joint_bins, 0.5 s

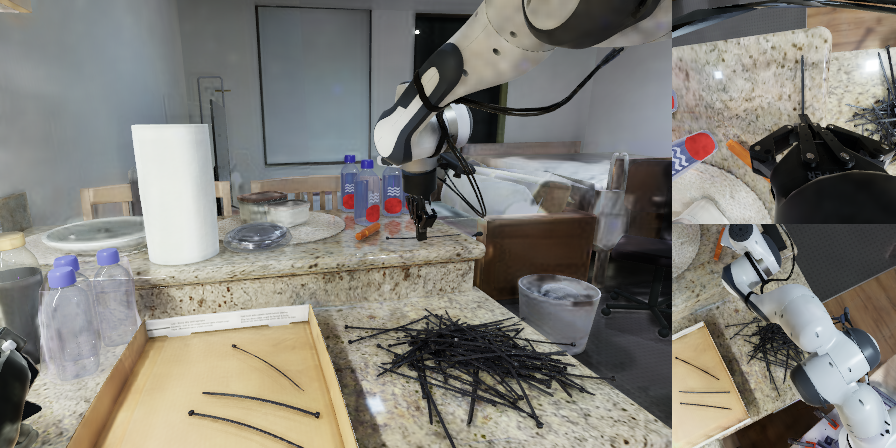R joints 0 31 -12 -90 -4 132 -80, 722 -162 142, 14 -19 -97, -95 26 -18, 3. Camera 1 412 399, 87 -42 -25, -44 -90 -1

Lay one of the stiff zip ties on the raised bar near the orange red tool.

128 130 128 130 128 128 128 0
